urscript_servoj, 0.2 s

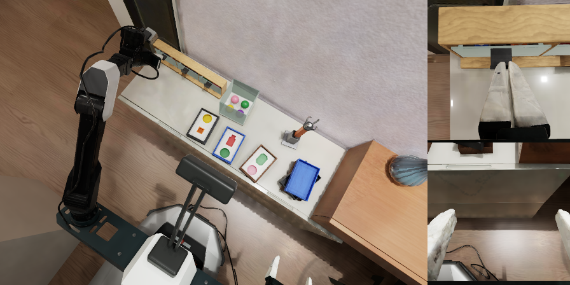R joints -3 0 0 1 0 2, 143 -340 160, 82 -3 -56, -6 -100 -2, 101. L joints 20 116 -104 1 -24 7, 589 451 89, 70 -8 -71, -9 -100 1, 4. Camera 203 -33 888, 22 13 -97, 50 -87 0
servoj([-0.0456, 0.0068, -0.0030, 0.0138, 0.0078, 0.0307]) # right
rq_move(0) # right
servoj([0.3483, 2.0243, -1.8141, 0.0108, -0.4179, 0.1156]) # left
rq_move(244) # left

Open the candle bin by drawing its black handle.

servoj([0.3414, 2.0553, -1.8705, 0.0417, -0.4061, 0.1116]) # left
